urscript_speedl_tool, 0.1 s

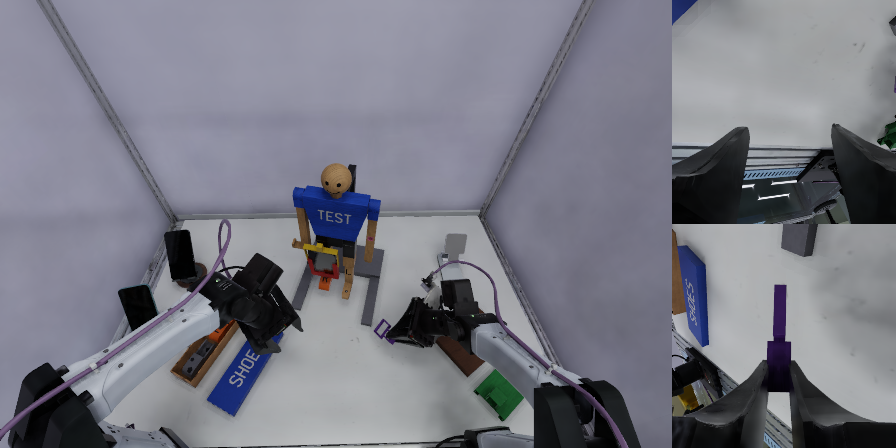R 142 748 342, -65 66 38, 68 73 -8, 15. L -116 691 312, 24 94 24, 77 -34 54, 60. Camera 836, 0 72 69, 100 0 0

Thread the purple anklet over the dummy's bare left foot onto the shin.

speedl(in_tool([-0.097, -0.077, 0.068, 0.36, -0.33, 0.08]), a=5) # right
rq_move(255) # right
speedl(in_tool([-0.048, 0.069, 0.008, 0.10, -0.25, -0.36]), a=5) # left
rq_move(87) # left
